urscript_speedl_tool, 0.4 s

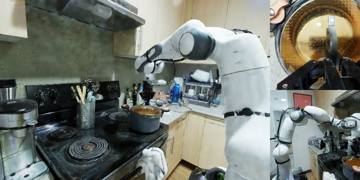R 102 257 921, 1 100 -3, -82 -1 -57, 14. Camera 432, 1 17 98, 100 -6 0

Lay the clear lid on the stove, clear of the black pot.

speedl(in_tool([0.014, 0.098, -0.153, 0.00, -0.01, -0.02]), a=5)
rq_move(254)
